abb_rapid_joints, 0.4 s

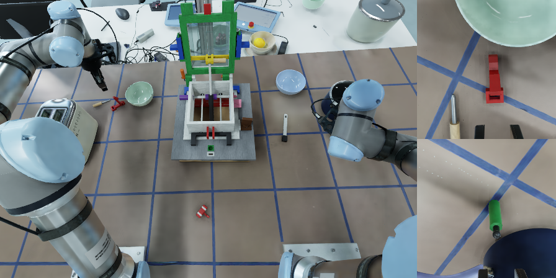R joints 71 -80 123 -158 -108 -145, 541 -506 134, 26 -43 -87, 85 53 0, 23. L joints -77 -130 -63 -80 99 76, 745 453 151, -7 15 -99, -88 -47 -1, 21. Camera 182 -28 795, 41 4 -91, -2 -100 -6
T_ROB_R: MoveAbsJ [70.8,-80.1,123.0,-158.1,-107.8,-144.6], vmax, fine, tool0;
T_ROB_R: g_MoveTo 22.8;
T_ROB_L: MoveAbsJ [-77.0,-129.7,-62.8,-79.5,98.6,75.9], vmax, fine, tool0;
T_ROB_L: g_MoveTo 21.4;

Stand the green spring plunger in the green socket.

T_ROB_R: g_MoveTo 22.4;
T_ROB_L: MoveAbsJ [-76.9,-130.1,-63.8,-78.3,98.5,76.2], vmax, fine, tool0;
T_ROB_L: g_MoveTo 20.8;
